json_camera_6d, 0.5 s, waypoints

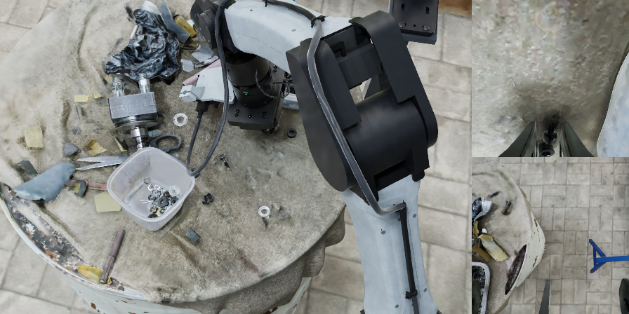R 40 -506 766, -49 30 82, 19 -88 43, 98. L 47 -53 886, 22 44 87, 22 -89 39, 18. Camera 792, 0 -43 -90
{"right": {"position": [0.040, -0.506, 0.766], "rotation": [-0.853, -0.364, -0.373, 0.187, -0.881, 0.434], "gripper": 0.098}, "left": {"position": [0.047, -0.053, 0.886], "rotation": [-0.949, -0.107, 0.298, 0.224, -0.891, 0.394], "gripper": 0.018}}

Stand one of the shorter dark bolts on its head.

{"right": {"position": [0.040, -0.506, 0.766], "rotation": [-0.853, -0.364, -0.373, 0.187, -0.881, 0.434], "gripper": 0.098}, "left": {"position": [0.047, -0.057, 0.881], "rotation": [-0.961, -0.087, 0.261, 0.184, -0.907, 0.378], "gripper": 0.018}}
